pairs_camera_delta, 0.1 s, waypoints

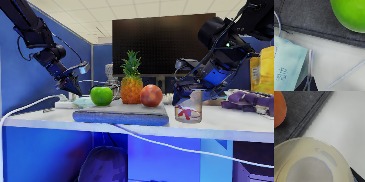R 154 32 378, -26 64 72, 94 -1 35, 87. L -235 8 515, 51 74 43, 15 42 -90, 4. Camera 99, 0 -100 -2

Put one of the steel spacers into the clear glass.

R: position x=+0 y=-2 z=-2 rotation rx=+0.0 ry=+0.1 rz=+0.0 grip=+1 | L: position x=+16 y=-10 z=-7 rotation rx=-0.9 ry=-1.3 rz=+0.1 grip=-4
